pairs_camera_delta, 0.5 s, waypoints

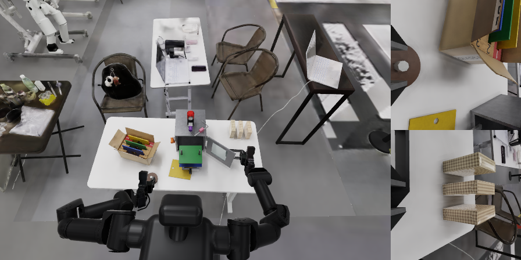R 345 163 1487, 3 -38 92, 100 6 -1, 27. L -292 314 1351, 3 -27 96, 100 6 -2, 40. Camera 1380, 2 -55 -83

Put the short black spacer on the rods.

R: position x=-70 y=-129 z=-116 rotation rx=+0.0 ry=-2.6 rz=+3.1 grip=-27 | L: position x=+0 y=+0 z=+0 rotation rx=-0.1 ry=+0.0 rz=+0.0
